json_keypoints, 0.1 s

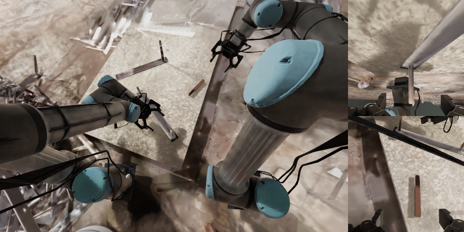R 583 -179 152, -34 42 -84, 56 81 18, 88. L 279 112 93, -45 -77 -45, 86 -50 0, 88. Camera 60 -7 758, 37 6 -93, 6 -100 -5
{"right": {"points": [623.4, -229.5, 252.7, 552.6, -222.0, 142.2, 613.2, -135.3, 161.5]}, "left": {"points": [333.4, 204.7, 146.6, 325.9, 85.0, 92.8, 233.0, 139.2, 92.6]}}

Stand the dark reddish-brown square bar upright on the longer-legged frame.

{"right": {"points": [640.5, -172.0, 177.7, 550.5, -166.3, 82.0, 616.3, -81.2, 85.6]}, "left": {"points": [333.4, 204.7, 146.7, 325.9, 85.0, 92.9, 233.0, 139.3, 92.6]}}
